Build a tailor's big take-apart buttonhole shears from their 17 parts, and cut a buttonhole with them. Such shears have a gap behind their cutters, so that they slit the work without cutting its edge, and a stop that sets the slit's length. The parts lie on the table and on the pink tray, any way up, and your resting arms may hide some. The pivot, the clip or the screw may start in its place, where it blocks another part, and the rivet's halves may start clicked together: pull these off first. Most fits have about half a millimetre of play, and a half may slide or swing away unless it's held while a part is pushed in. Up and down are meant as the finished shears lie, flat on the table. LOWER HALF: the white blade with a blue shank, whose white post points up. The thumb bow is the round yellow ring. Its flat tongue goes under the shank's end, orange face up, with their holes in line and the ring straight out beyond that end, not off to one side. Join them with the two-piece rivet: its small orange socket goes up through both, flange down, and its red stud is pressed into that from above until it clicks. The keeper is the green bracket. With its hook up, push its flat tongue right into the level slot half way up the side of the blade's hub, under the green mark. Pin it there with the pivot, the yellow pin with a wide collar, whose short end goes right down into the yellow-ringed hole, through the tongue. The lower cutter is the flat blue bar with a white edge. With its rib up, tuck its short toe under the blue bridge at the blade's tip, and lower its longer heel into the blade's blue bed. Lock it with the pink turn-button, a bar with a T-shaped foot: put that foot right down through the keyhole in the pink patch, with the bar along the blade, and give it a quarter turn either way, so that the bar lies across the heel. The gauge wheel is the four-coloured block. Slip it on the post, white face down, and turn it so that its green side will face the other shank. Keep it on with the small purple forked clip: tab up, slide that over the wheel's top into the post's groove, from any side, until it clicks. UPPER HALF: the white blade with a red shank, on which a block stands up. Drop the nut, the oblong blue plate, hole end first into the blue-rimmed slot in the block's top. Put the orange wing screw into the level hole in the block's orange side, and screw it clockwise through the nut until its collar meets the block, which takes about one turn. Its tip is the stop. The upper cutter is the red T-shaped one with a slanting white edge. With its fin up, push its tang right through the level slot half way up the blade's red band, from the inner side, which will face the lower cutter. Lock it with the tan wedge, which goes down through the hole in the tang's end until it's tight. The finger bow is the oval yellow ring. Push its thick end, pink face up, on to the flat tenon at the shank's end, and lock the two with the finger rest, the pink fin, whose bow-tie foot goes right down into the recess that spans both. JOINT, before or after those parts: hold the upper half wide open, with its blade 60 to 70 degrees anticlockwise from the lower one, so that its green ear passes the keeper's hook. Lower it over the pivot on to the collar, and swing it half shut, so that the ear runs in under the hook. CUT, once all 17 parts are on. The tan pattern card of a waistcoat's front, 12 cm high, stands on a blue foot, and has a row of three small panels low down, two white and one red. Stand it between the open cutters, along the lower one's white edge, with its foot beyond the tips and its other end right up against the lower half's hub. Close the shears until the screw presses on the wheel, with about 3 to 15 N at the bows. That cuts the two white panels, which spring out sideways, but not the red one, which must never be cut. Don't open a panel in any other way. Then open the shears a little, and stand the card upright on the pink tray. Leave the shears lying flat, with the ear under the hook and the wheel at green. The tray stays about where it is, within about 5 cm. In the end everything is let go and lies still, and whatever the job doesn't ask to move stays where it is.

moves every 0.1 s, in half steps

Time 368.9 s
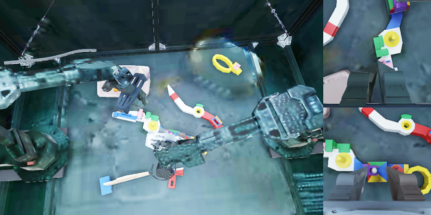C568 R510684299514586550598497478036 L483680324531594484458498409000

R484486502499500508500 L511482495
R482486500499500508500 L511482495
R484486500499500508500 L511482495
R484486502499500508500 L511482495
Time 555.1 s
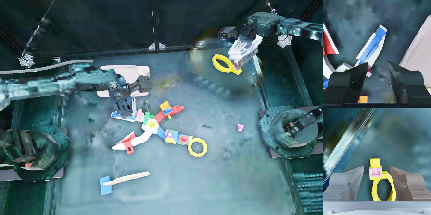C568 R583687373512598486427499432052 L464681323499600503461496592034

R495510552504490496500 L504504500
R493496531 L504504500
R492488519506500503500 L504504500
R492486517506500503500 L504504498
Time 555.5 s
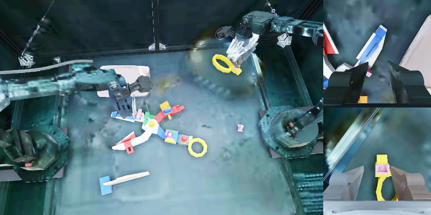C568 R583689376514598486429500429052 L464681323499600503461496592034

R490486515506500505500 L504504500
R490486515504502504500 L504504500
R490486515504502504500 L504504500
R493486513506502503500 L504504500
R492486515506502503500 L504504500
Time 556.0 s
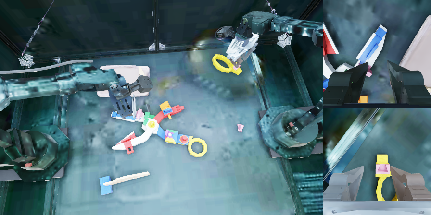C568 R583689376515598486429500429052 L464681323499600503461496592034

R493486513506500505500 L504504500
R491484513506502505500 L502504500
R491486513504502504500 L502504500
R491486513504502504500
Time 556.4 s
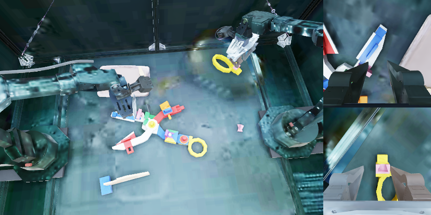C568 R583690376515598486429500429052 L464681323499600503462496592034

R491486513506502505500
R493486513506502505500
R483494508506502505500
R476500502
R474504497
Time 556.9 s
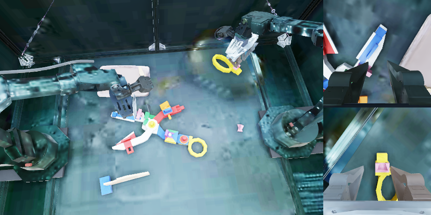C568 R582690376514598487429501430052 L464681323498600503462496592034

R475506493
R481502494
R486502499
R488506503
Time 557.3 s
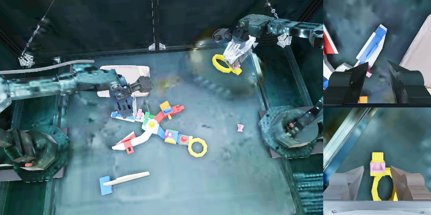C568 R580692375514598487429501429052 L464681323498600503462496592034

R490508503
R492510501
R492508503
R492502503
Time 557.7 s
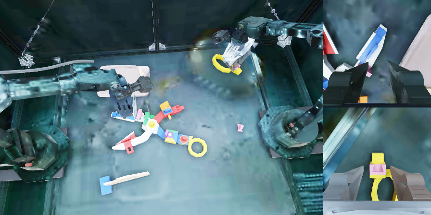C568 R580694375514598487429501429052 L464681323498600503462496592034

R490496503
R490494503
R490494503
R490494503
R492492503
R492492503
R492492503
R492492503
R490492503
R492492503
R492492503
R492492503
R487490505
R485486507
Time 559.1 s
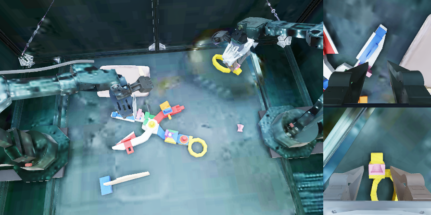C568 R580695375513598487429500430052 L464681323498600503462496592034

R485486507
R489488511
R493492509
R499494508
R497494508
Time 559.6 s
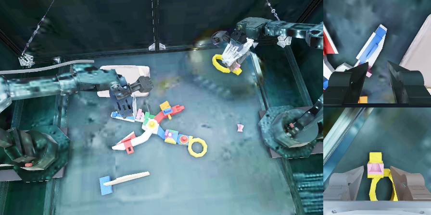C568 R579695375513598487429500430052 L464681323498600503462496592034

R497494506
R498494504
R498494504
R498494504
R500494504
R500494504
R500494504
R500494504
R498494504
R500494504
R500494504
R500494504
R497492506
R497490508502498500500
R497490508
R497490508
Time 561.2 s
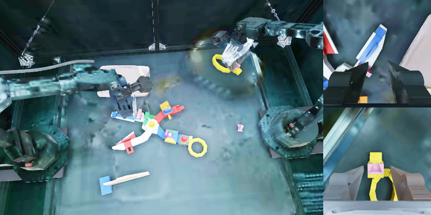C568 R579695375514598487429500430052 L464681323498600503462496592035

R497494506
R497496506
R497494506
R498494504
R500494504
R500494504
R498494504
R500494504
R498496504
R498496504
R498496504
R498496504
R498496504
R498496504
R498496504
hold
R498496504
R498496502
hold
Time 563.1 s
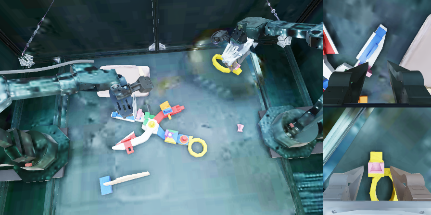C568 R579694375513598488429501429052 L464681323498600503462496592035

R498498502
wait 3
R498498502500502500465
R500498502500502500465
R498500502500500500477
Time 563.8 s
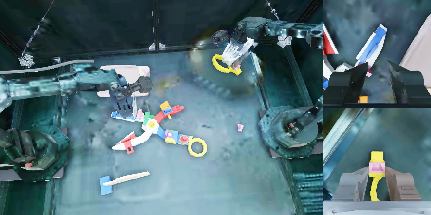C568 R579694375513598488429501429029 L464681323498600503462496592035

R498500502500500500489
R500500502500502500489
R498500502500502500489
R496476500502506500490 L523498490507494495465
R490450497502510502490 L544494478513488487465
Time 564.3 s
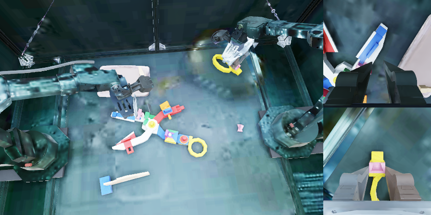C568 R579693375513598488428501431029 L466681323500600505459495591011

R464442474510540503490 L581490460518482478479
R439448449514568503490 L601486452519480470500
R421464430514582505490 L612490449516480463500
R418478417509586507490 L614498447514482461500
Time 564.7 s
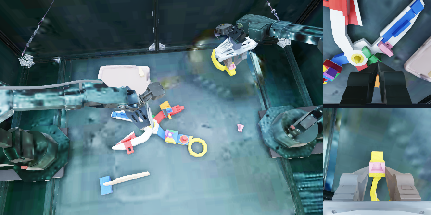C568 R569684367507599493405505468029 L482680314516597517446495584000

R420488417507588509490 L584518464509488469500
R420492417505588511490 L555536475504494478500
R420494417501588512490 L525542493501496490500
R422496418497588512490 L504544498
